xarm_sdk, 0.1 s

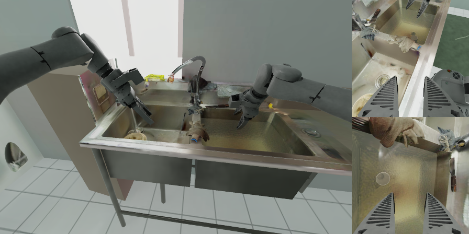R 705 -306 71, 50 -2 -86, 86 -4 50, 79. L 599 148 151, 14 -53 -84, -97 -25 0, 68. Base. Camera 45 27 475, 86 0 -50, 1 -100 1
right.set_servo_cartesian([704.9, -306.4, 70.6, 149.9, 0.1, 87.4])
right.set_gripper_position(561)
left.set_servo_cartesian([598.9, 148.3, 151.0, 179.9, -33.0, -75.4])
left.set_gripper_position(483)
base.move(0.0, 0.0, 0.0)

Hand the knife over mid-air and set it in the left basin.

right.set_servo_cartesian([704.9, -306.5, 70.6, 149.7, 0.1, 87.5])
left.set_servo_cartesian([598.6, 148.1, 150.8, 179.9, -33.0, -75.4])
left.set_gripper_position(484)
base.move(8.6, -5.4, 0.2)
